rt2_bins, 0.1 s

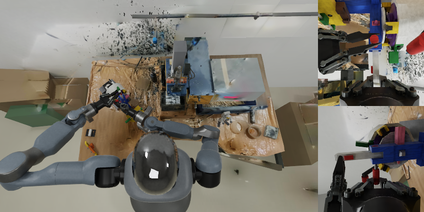R 426 281 204, 54 83 -12, -15 -4 -99, 14. L 467 241 273, 67 -70 -26, 72 69 2, 14. Camera -16 -15 1283, 36 1 -93, -1 -100 -1

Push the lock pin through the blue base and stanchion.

0 128 127 128 128 128 128 255 128 128 128 128 128 128 255
